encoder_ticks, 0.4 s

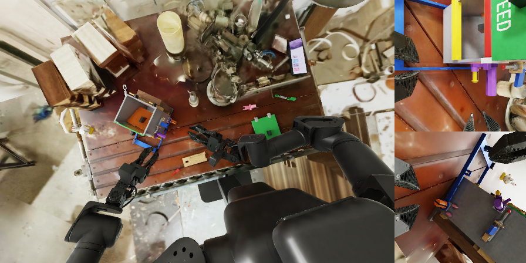R joints -37 -28 92 -125 -15 42 -33, 307 174 38, 60 72 -35, 75 -37 55, 24. L joints -40 121 -93 -130 57 -11 -12, 258 371 54, 53 -43 -73, -64 -77 0, 15. Camera 288 136 700, 1 1 -100, -25 -97 -1
1622,1734,3100,623,1874,2527,1676,24,1596,3420,986,574,2697,1919,1912,15

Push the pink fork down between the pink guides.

1541,1466,3004,462,1722,2491,1912,26,1596,3420,986,574,2697,1919,1912,15
